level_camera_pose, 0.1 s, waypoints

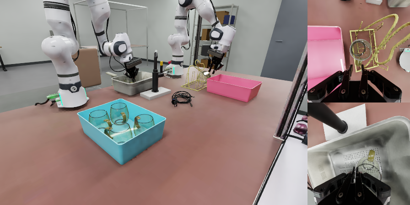R -157 344 1215, 18 97 16, -76 24 -61, 7. L 492 295 1326, -24 96 11, -62 -24 75, 30. Camera 429, 0 40 91, 100 -1 0
R461586554518597516424524439007 L623574581476596511438476575030

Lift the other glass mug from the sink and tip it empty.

R461585553518597515425524438000 L623570583477597509438478575030
